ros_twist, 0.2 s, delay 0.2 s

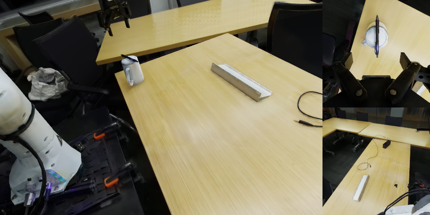R 389 391 259, -1 -1 -100, 94 34 -1, 87. Camera 255 -492 556, 19 72 -66, 90 -40 -18

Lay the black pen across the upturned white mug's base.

twist: {linear: {x: 0.002, y: -0.001, z: 0.000}, angular: {x: 0.00, y: 0.00, z: 0.00}}
gripper: {position: 0.088}
